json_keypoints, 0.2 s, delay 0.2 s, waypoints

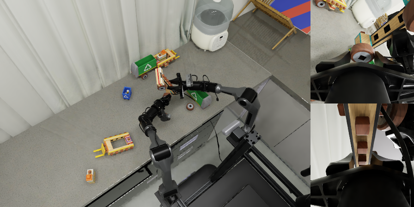R 440 -22 270, 48 87 11, -86 49 -15, 31. L 417 11 190, 33 -91 -24, -47 -38 79, 51. Camera -135 486 1302, 43 -30 -85, -58 -81 0
{"right": {"points": [382.4, -126.4, 256.8, 461.7, -34.3, 274.0, 417.6, -9.2, 266.5]}, "left": {"points": [377.0, 120.1, 218.8, 400.1, -2.9, 218.0, 433.8, 24.3, 161.8]}}

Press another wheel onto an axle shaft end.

{"right": {"points": [381.0, -125.9, 257.0, 447.8, -26.7, 271.3, 430.7, -16.8, 268.1]}, "left": {"points": [372.4, 112.1, 215.9, 406.4, -2.7, 199.2, 420.5, 8.9, 175.2]}}
